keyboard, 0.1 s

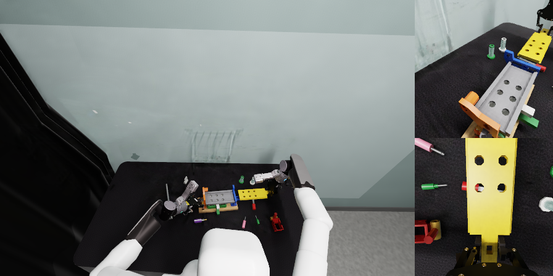R 393 1085 628, -20 98 -2, -12 -1 99, 24. L -14 1089 570, 60 58 55, 66 1 -75, 0. Camera 1197, 2 71 70, 100 -3 0

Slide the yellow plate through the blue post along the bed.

R> a3 f1 x24
